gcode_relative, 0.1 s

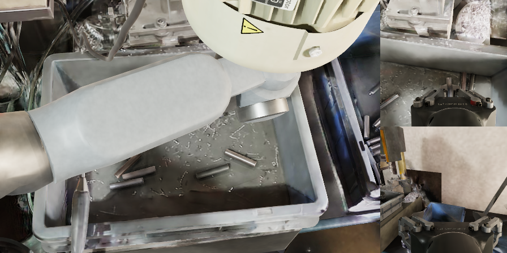R 304 -452 290, 88 38 -28, 39 -92 0, 102. L 575 143 37, 43 8 -90, 22 -97 1, 10. Camera 159 194 730, 46 -1 -89, -2 -100 0

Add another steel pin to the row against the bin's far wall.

T2 G91 G1 X4.0 Y-3.7 Z-3.1 A0.0 B0.1 C-1.9 S0.0
